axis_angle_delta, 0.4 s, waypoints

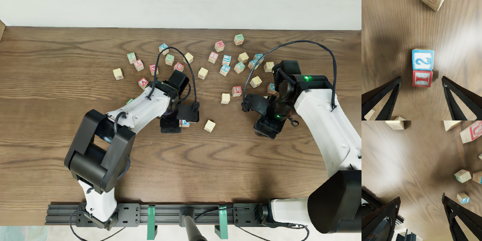R 283 -248 123, -1 0 -100, 87 -49 -1, 79. L 323 44 25, 2 -15 -99, -100 0 -2, 80. Camera 63 34 787, 32 -2 -95, 0 -100 2

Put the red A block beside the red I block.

right position: 0.0 0.0 0.0; gripper: 8.0
left position: 4.1 3.0 5.8; rotation: -0.13 -0.37 0.92 9.8; gripper: 8.0
